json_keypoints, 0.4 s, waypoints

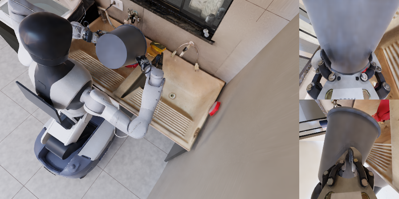R 422 -242 464, 49 83 -26, -23 -16 -96, 0. L 388 -2 463, 24 -97 -2, -61 -13 -78, 120. Camera -228 -641 1353, 42 16 -89, 55 -83 11
{"right": {"points": [362.3, -341.6, 494.9, 423.9, -240.4, 473.4, 419.2, -243.6, 454.2]}, "left": {"points": [359.1, 114.4, 465.2, 344.8, -11.4, 408.3, 430.7, 7.3, 516.9]}}

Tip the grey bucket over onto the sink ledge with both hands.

{"right": {"points": [358.2, -334.6, 506.3, 417.0, -231.6, 485.8, 412.5, -234.7, 466.6]}, "left": {"points": [358.5, 112.0, 470.6, 330.6, -17.7, 432.7, 440.9, 7.9, 508.1]}}
